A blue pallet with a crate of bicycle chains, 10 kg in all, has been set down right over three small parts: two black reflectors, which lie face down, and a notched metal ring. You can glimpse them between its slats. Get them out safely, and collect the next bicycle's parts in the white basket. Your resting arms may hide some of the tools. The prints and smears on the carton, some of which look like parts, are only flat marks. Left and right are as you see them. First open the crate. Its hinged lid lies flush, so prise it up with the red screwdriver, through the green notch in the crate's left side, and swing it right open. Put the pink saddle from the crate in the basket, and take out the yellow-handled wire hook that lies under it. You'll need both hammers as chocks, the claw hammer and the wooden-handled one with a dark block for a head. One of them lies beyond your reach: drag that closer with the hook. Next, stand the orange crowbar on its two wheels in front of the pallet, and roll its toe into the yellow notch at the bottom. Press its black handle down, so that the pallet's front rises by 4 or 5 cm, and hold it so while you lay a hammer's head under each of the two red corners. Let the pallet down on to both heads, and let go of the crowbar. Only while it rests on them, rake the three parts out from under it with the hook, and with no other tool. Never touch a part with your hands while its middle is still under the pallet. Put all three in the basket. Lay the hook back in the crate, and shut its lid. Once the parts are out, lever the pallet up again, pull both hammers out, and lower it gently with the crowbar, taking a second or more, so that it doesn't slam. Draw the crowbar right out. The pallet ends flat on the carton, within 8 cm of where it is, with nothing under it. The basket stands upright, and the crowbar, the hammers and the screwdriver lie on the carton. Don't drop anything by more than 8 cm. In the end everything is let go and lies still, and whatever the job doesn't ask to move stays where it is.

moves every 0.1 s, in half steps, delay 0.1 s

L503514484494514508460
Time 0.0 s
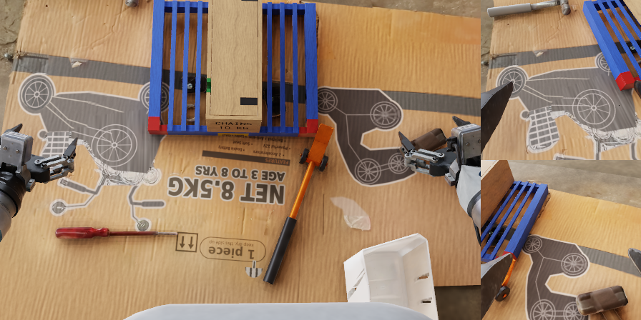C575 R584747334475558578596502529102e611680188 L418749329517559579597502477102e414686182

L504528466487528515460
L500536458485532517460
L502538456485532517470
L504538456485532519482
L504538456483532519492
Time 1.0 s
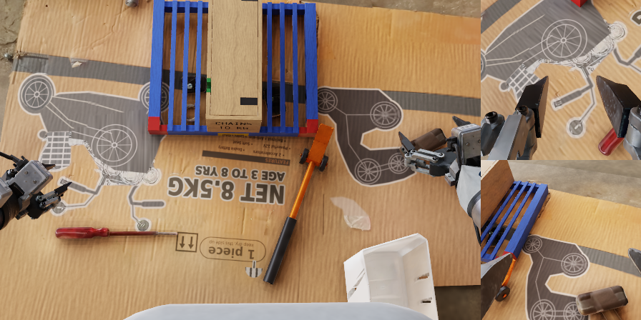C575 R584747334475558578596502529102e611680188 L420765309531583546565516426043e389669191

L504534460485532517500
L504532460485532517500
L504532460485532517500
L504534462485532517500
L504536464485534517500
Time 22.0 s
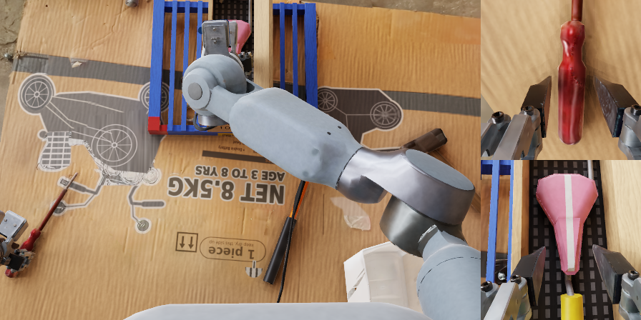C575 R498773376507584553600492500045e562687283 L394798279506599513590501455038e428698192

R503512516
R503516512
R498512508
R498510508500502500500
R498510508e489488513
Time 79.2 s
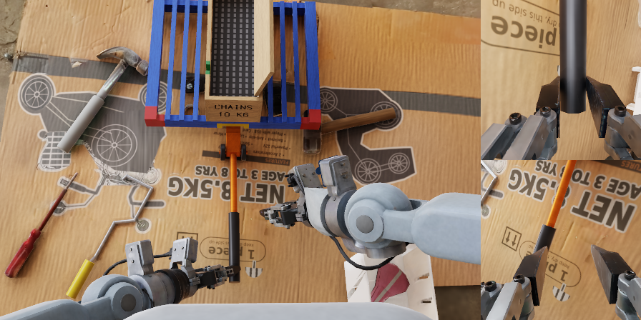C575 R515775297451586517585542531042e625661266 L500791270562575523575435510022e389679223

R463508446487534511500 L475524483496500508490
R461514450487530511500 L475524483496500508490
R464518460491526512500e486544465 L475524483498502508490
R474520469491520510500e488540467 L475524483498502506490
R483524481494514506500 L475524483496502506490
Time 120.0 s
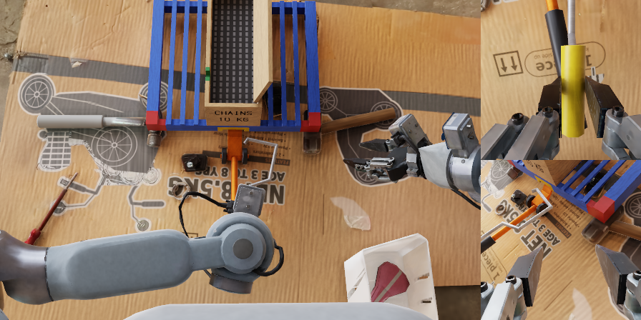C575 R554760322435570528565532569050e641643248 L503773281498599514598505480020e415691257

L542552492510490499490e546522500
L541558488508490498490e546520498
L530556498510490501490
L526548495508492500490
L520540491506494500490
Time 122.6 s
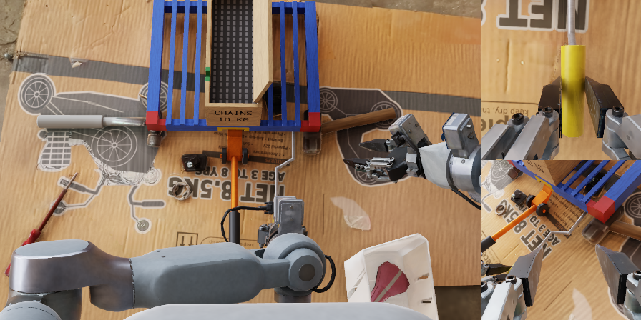C575 R554760322435570528565532569050e641643248 L521797294497595532600504500020e438700256

L500494570
L498494570
L498494570
L498494570
L500494570
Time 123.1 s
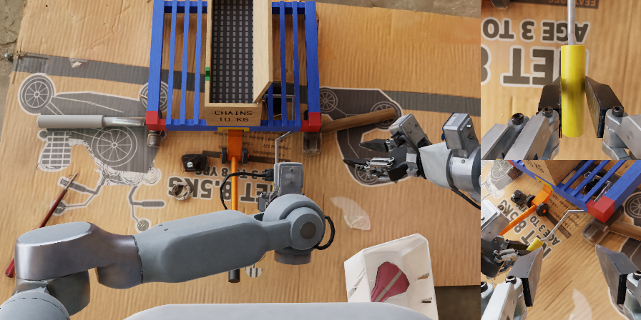C575 R554760322435570528565532569050e641643248 L521796309497595532600503500020e440698261

L500492570
L500484548490498499490
L499476526478498501490
L501468522474498501490
L503466522474498499490
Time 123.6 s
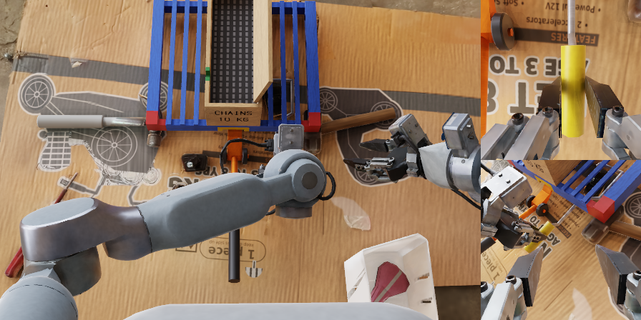C575 R554760322435570528565532569050e641643248 L521793318496598521600504500020e443695268

L500492508486498499490
L498516494e499490514
L498522456e488498499
L495512444
L499506432
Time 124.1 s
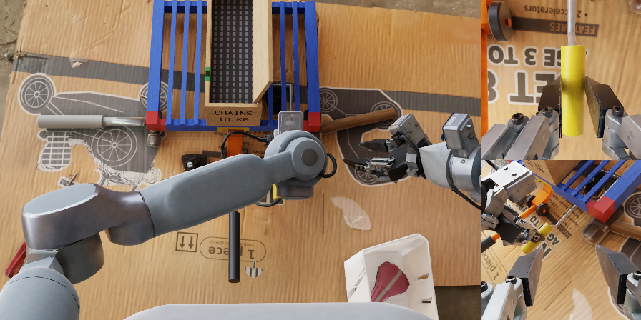C575 R554760322435570528565532569050e641643248 L521793315496599513600504501020e444693271

L504504426
L504504428
L504504430
L502504428
L502504428
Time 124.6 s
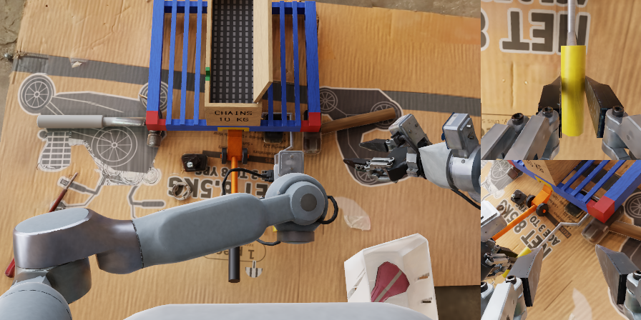C575 R554760322435570528565532569050e641643248 L521794298496599513600504501020e440697264

L504504428
L504502428e489506481
L503502432e491506486
L503502440
L502502456
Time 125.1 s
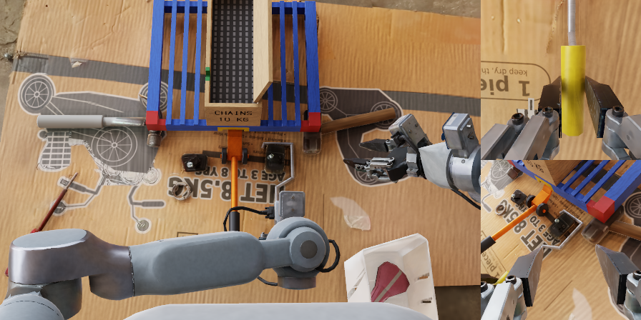C575 R554760322435570528565532569050e641643248 L522795280496599513600503500020e437699259

L501498486
L499492512
L499470512504500500490
L502450508508500500490
L506464500506500498490e491492514
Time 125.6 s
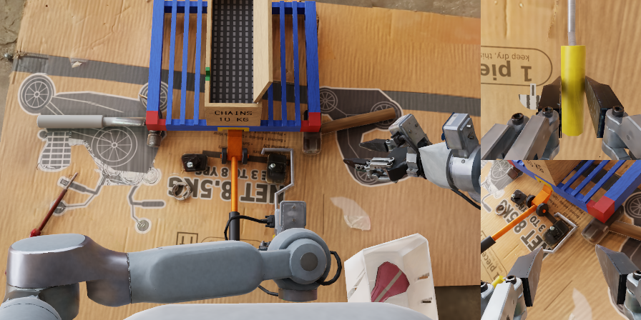C575 R554760322435570528565532569050e641643248 L522790279496599515600504500020e437699258

L506486502e495492514
L498498504
hold
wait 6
L488474509496498500490
L473448517492496500490
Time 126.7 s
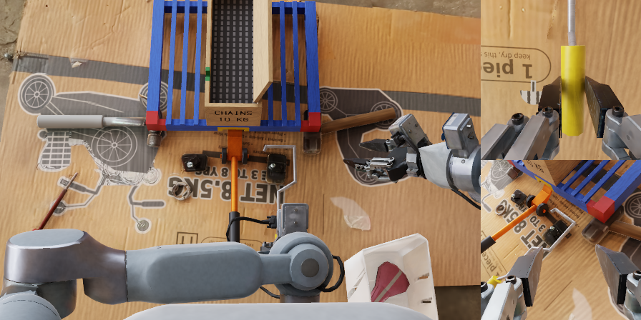C575 R554760322435570528565532569050e641643248 L522788279496599515600504501020e435698260

L470434531494496500490
L485452521
L483454515496498500490e480472539
L473444511492496500490e470446573
L467432528498496500490
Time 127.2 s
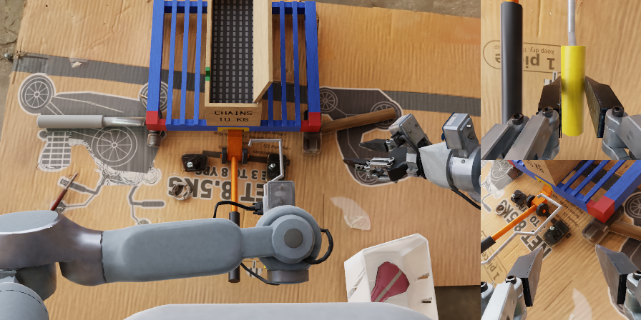C575 R554760322435570528565532569050e641643248 L515776281495600507600504504020e429692266

L479452523
L478454509504500500490e479444557
L468446500506500500490e473428567
L461434512512504503490
L478454503508504500490
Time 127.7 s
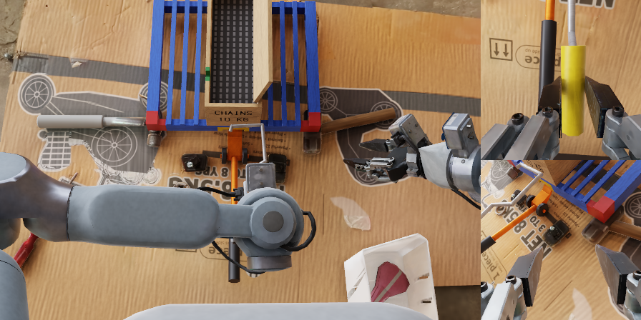C575 R554760322435570528565532569050e641643248 L507762285495599509600505506020e421677282

L479458511506502500490
L469450524508502500490e474436537
L470452531510502501490e476434535
L480470543506502500490
L487484557
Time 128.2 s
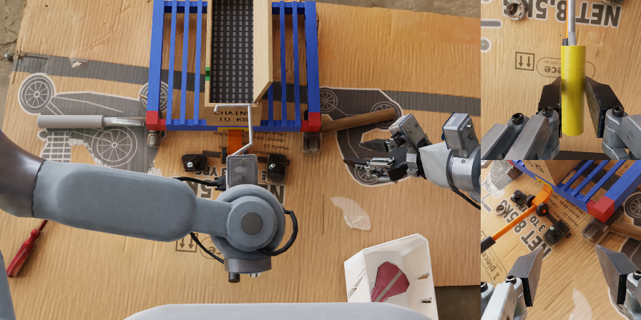C575 R554760322435570528565532569050e641643248 L500751289494599515600505505020e416664289

L492494578502500500490e491450524
L496502580500500498490e498446530
R482514499494512492510 L494504584
R462530500489524485510 L492504580
R434530491487524487507 L494504578500500502490
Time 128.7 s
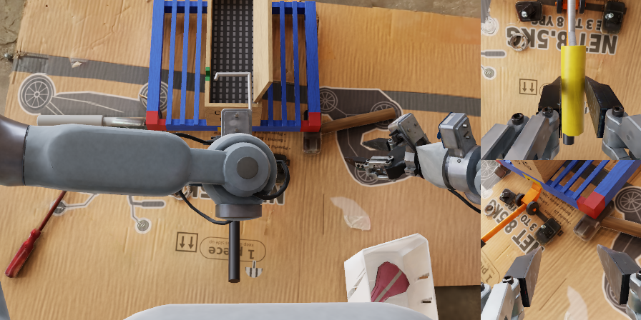C575 R553764324443576532574530561058e639646250 L499750307495599515600504503020e415653295

R434530489485524487500 L496504580e511464523
R438530491485524485500 L498504580502500500490e513462523
R438530493485524485500 L494504582
R438530493485526485500 L494506576500502500490
R440530493485526485500 L496506578
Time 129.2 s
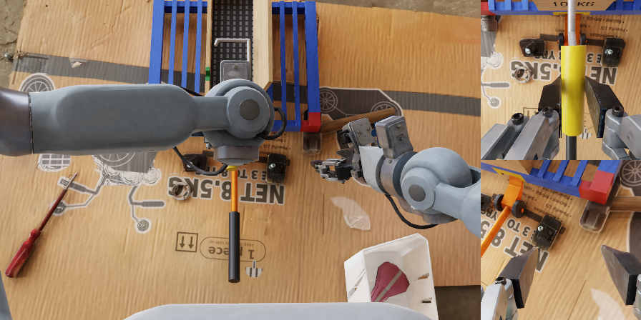C575 R541772323462586533589525538060e633656257 L498752324496599514600504501020e417648298

R438530493487526487500e442574529 L496504580
R444534495487526485500e435576527 L498504578
R448540495485526485500 L498504578
R450538499485526485500 L496504578500500500490
R460538502487526485500 L496508572
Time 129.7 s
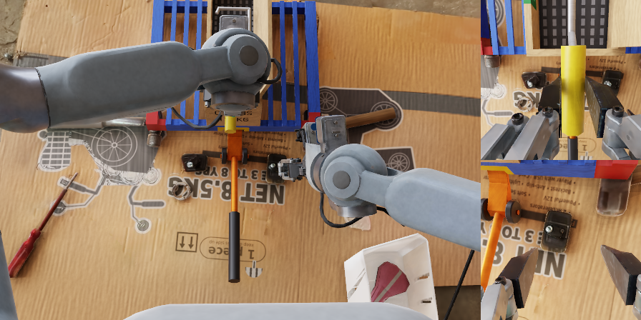C575 R529781321483595527598514512060e617673265 L498753342496599514600504500020e421647300

R466536502489522487500 L497512562
R476532501491518490500 L500512548e520516501
R488518501496510496500 L499506528e510514499
R494516500498506498500 L501510518
R498520500496504498500 L501512518
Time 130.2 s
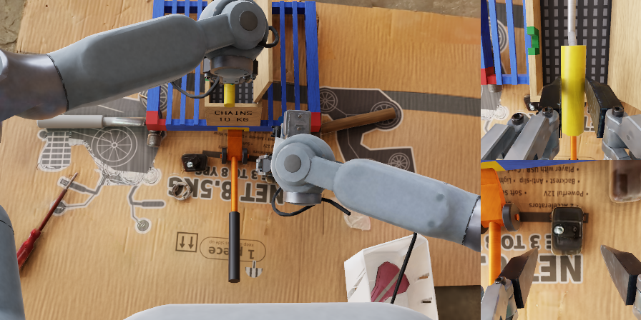C575 R523788322495598522600506496060e603682270 L497755354496599514600504500020e426648302

R492520500496504498500 L501510520
R496516502 L499510516
R494514500498504498500 L501510514
R494514498e484514493 L501510514
R492514498 L501508514
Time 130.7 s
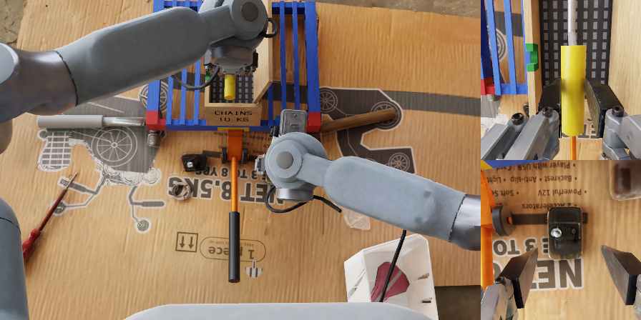C575 R522791322498598520600504493060e600684270 L497757358496599514600504500020e428649302

R496514498498504498500 L499508512
R496508500 L500508506
R494502500 L500506500
L502504498
L502504498
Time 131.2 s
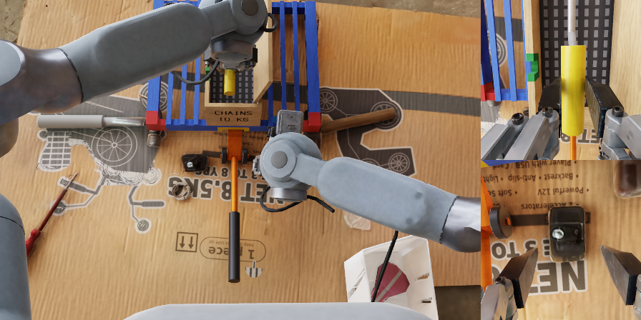C575 R522793322499598519600503491060e597686270 L497758360496599514600504501020e430649303

L502504498
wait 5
R500520502 L500512502
R500538506 L498524504
R502546504 L496538500
R504546506 L496546496
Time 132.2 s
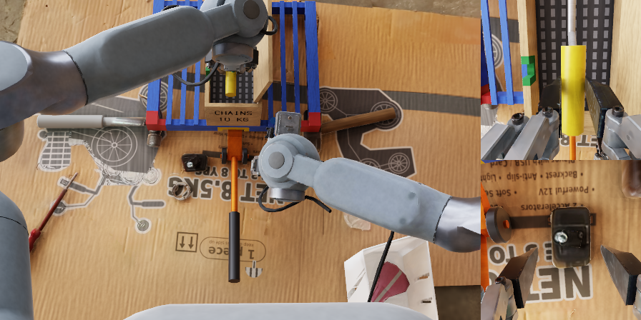C575 R521798323498598519600503491060e595687270 L497761361496599515600504500020e431651302

R504530502500500500460 L496552494
R506512500498498500460 L496552496
R502502500500498500460 L494530498500500500514
R504500500500500500461 L496510498500500500514
R504500500500500500461 L496500502500498500512
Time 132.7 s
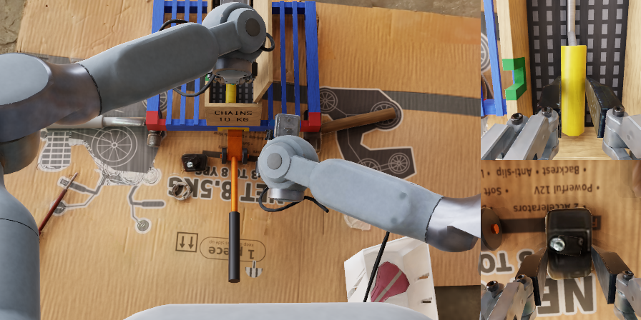C575 R521803323498598519600504491040e593688270 L497771360497599514600503500025e434655301

R502500500500500500461
R502500500
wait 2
L498470502
L500440504
L507422512
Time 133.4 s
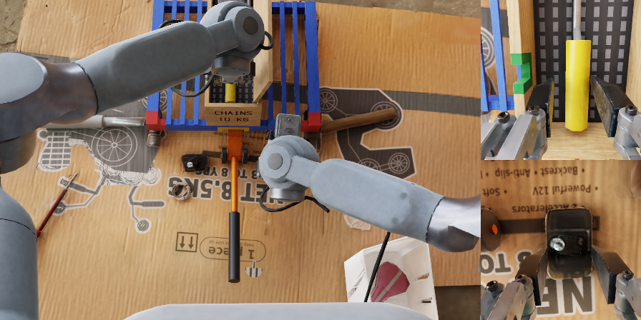C575 R521803323498598519600504491040e593688270 L496768359496599513600504501033e432654301

L512420509506502498516
L510422503512502499516
L512424497514502497511
L520426491516504497500
L524424491518504497500
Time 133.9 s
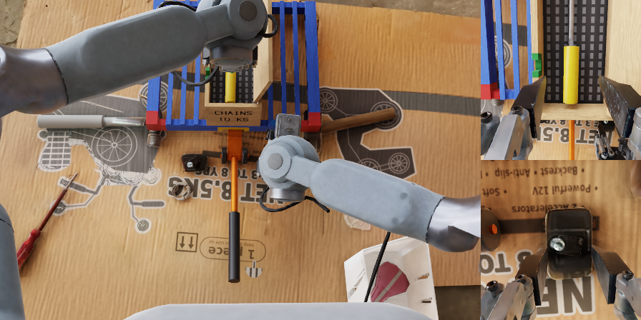C575 R521803323498598519600504491040e593688270 L497750360497598521600503502048e426646302

L529428489516504497500
L536448492510502499500
L542466494
L544478494
L524486499
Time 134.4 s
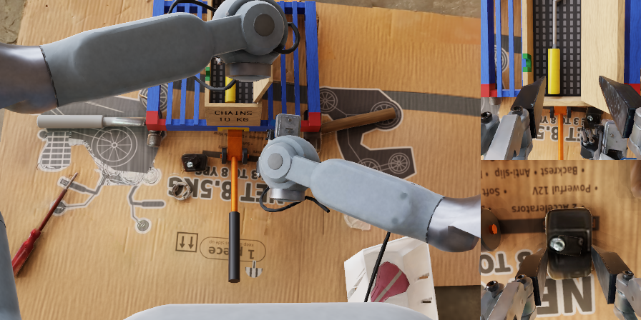C575 R521803323498598519600504491040e593688270 L506737358498595530600502501048e425643303

L520496503
L520500503
L522502501
L516504501
L516504499e518490509
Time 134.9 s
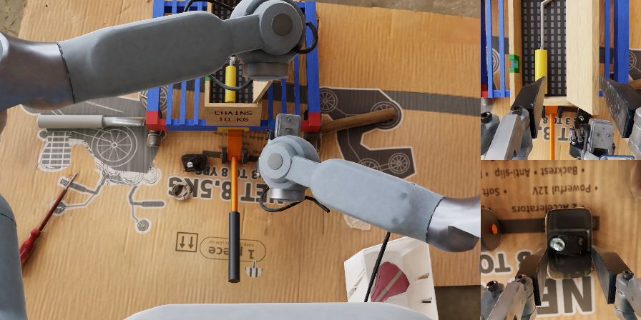C575 R521803323498598519600504491040e593688270 L510737358498595530600502501048e429643304

L518504499e518488509
L516500503
L512500503
L506500502
hold
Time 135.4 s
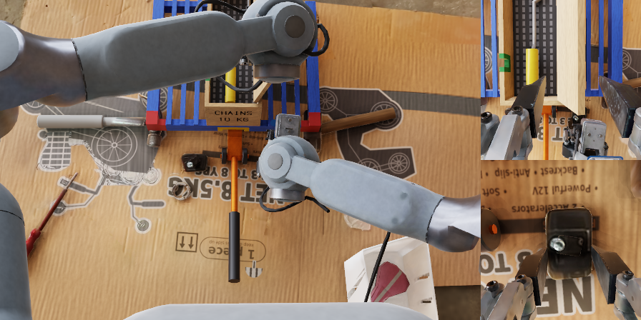C575 R521803323498598519600504491040e594688270 L513738358498595530600502501048e432642306

hold
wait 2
R504472494 L502510498
R507442488 L502520498
R503424490502502500490 L500526496
R496442500 L500520496
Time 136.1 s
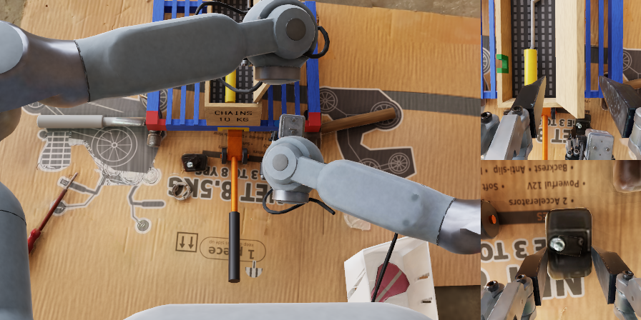C575 R524794321500598519600502490040e598686269 L513741358498595530600502501048e433643306

R498446494502504502490 L500520498
R513436489502508500490 L502524498
R511426487502510500490e531492482 L500530496
R503448490502506502490e519496487 L500520496
R509456480502506502490 L484514497
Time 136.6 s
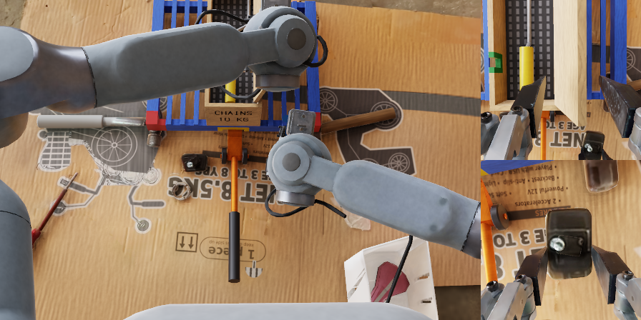C575 R525781318501598520599502485040e604683267 L514745357498595530600502501048e433645305

R529452471502508500490 L470510498
R525452473502506500490 L464510498
R530458469502508500490 L464512496
R536462462502508500490 L460516494
R546468456500508500490 L452526494
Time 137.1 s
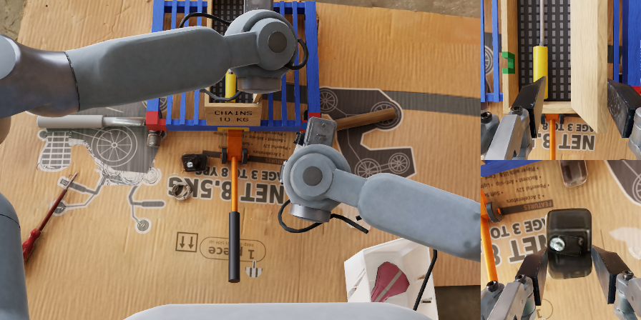C575 R533770312503598522598502478040e612679262 L507747358498595531600502501048e428645303

R546472456502508500490e547464478 L456530492e467522480
R550474457502510498490e547460478 L462536492e473526481
R548476456502508498490 L468538490
R548476456502508500490 L474540493
R551480451500508500490 L472544493
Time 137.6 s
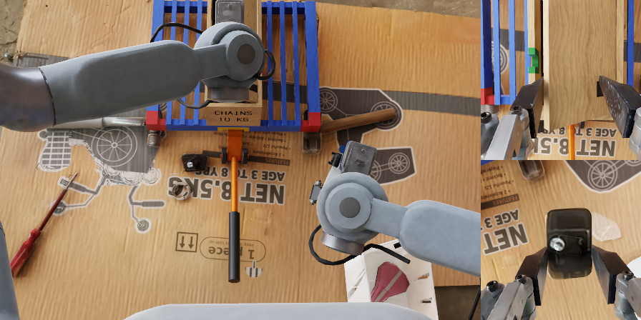C575 R546764301506597523595501470040e624671255 L497755357498595531600502501049e421649300

R550482453502508500490 L468524492
R548484454502508500490 L464500492
R544492456500508500490 L483464489
R536494464500506500490 L499438484e472488491
R534496466500506498490 L511426483e476488491
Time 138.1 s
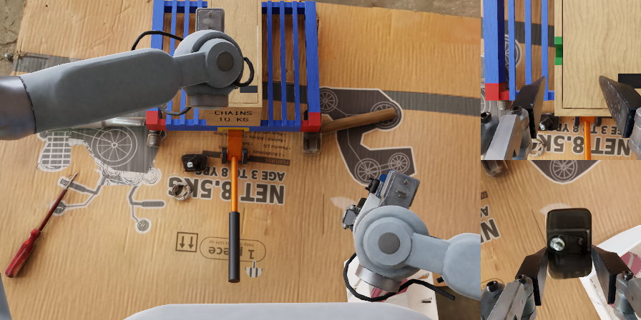C575 R559760290509597524593501463040e634661245 L490755354497595530600503501049e416649297

R540498460502506498490 L511456489
R548500452502508500490 L506484496
R534500466
R527502471500504498490
R527502471500506500490
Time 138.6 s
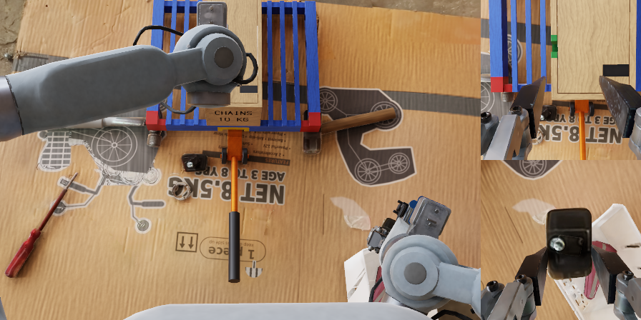C575 R569760282511596525590501457040e640652238 L491748353498595530600502501049e413647296

R534504466498506500490
R519502483
R515502485
R515502485
R517502483500502498490
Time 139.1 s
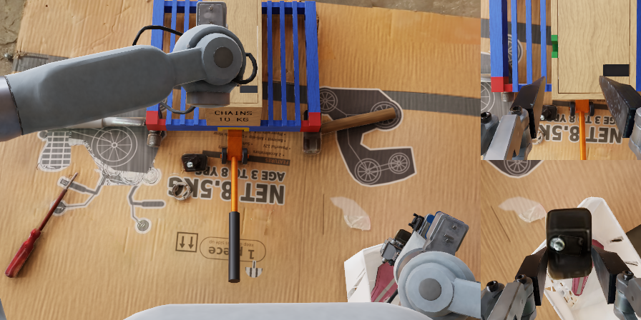C575 R574760276511596524589501455040e642647235 L491748353498595530600502501049e413647296

R513502487
R511502489
R513502489
R511502489
R511502489
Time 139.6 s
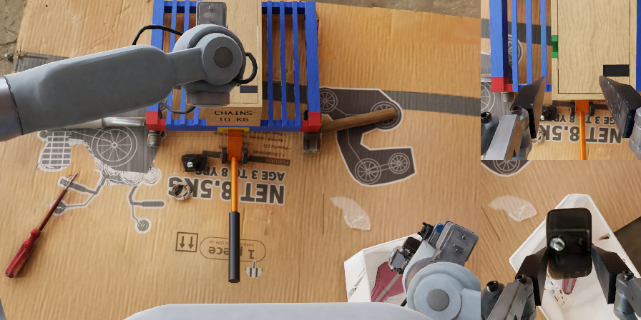C575 R578761273512596524589500454040e643643234 L491748353498595530600502501049e413647296

R506500494
hold
hold
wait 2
R500530500500502500490 L483496487498500496500
R500560502 L465494476499502490500
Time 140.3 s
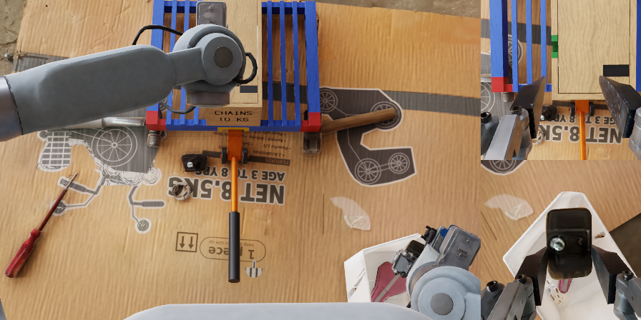C575 R579762273512596525589500454040e643644233 L490748352499595530600501501049e410647295

R500566500 L463494476499500490500
R504566500 L467496470499500490500
R502570500 L468496466499502490500
R504564498 L464500468496502492500
R504566500 L468502466497502490500
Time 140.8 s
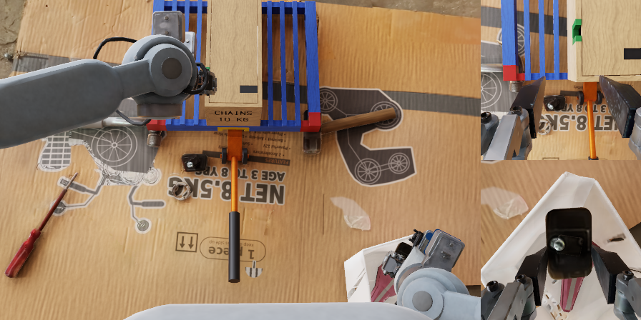C575 R578777273512596524589501454040e640653234 L481746347507595529600493500049e398644287

R502572502 L464504464499500490500e449504445
R502564500e480544491 L464506466498500492500e455506450
R504534500502500498514e489524487 L466510458497502488500
R502510502502502500514 L456510456497502486500
R500472502500500500513 L452512456497500488500
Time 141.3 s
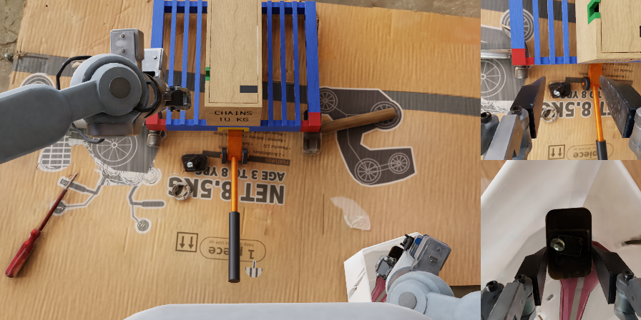C575 R578790273513596525589500454045e636660234 L471746339517594528598483499049e386643274

R500442502500500500505 L464514460497500490500
R496426504 L470514462496500492500
R494448506 L479512475
R494448506 L479512475498502494500
R498436504 L478512469499502490500
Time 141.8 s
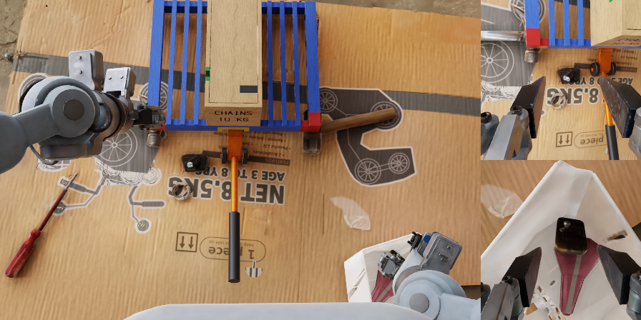C575 R579777272513596524588500453053e640653233 L463747332526593527596474499049e377639262

R496424508 L462518462496500492500
R494448506 L479512473496500496500
R475456513502494502500 L475514473496500494500
R459452518502490500500 L472514465499502490500
R455450524504490502500 L460520462496500492500
